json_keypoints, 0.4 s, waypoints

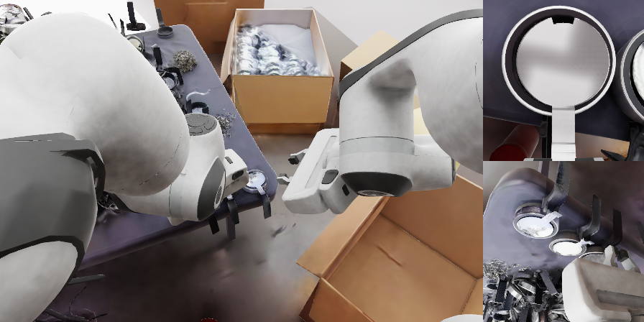R 421 -116 185, 37 73 -57, -89 46 0, 44. L 405 56 48, 1 0 -100, 59 -81 0, 12. Camera 32 -32 696, 62 2 -78, 2 -100 -1
{"right": {"points": [376.0, -203.8, 254.3, 449.5, -131.2, 185.3, 392.4, -101.6, 185.5]}, "left": {"points": [404.8, 56.0, 168.1, 414.8, 43.4, 48.1, 396.2, 69.2, 48.1]}}

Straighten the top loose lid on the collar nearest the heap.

{"right": {"points": [376.1, -204.0, 254.3, 449.8, -131.5, 185.3, 392.3, -101.7, 185.6]}, "left": {"points": [406.4, 58.7, 176.1, 415.1, 47.8, 56.1, 397.9, 70.5, 56.1]}}
